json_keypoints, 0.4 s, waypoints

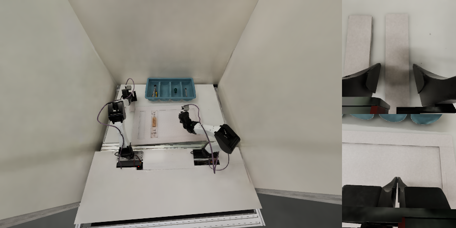R 310 -134 99, 87 4 -48, 5 -100 1, 2. L 592 383 20, 81 9 -58, 11 -99 0, 76. Camera -181 -1 968, 51 -3 -86, -3 -100 1
{"right": {"points": [205.4, -138.9, 156.7, 309.7, -122.7, 98.5, 310.9, -145.2, 98.8]}, "left": {"points": [495.1, 371.8, 89.6, 597.7, 334.9, 20.0, 586.8, 430.5, 19.8]}}

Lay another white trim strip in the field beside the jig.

{"right": {"points": [205.3, -138.9, 156.6, 309.5, -122.9, 98.3, 310.7, -145.1, 98.5]}, "left": {"points": [492.2, 369.9, 87.3, 592.0, 342.9, 14.9, 582.5, 420.4, 15.0]}}
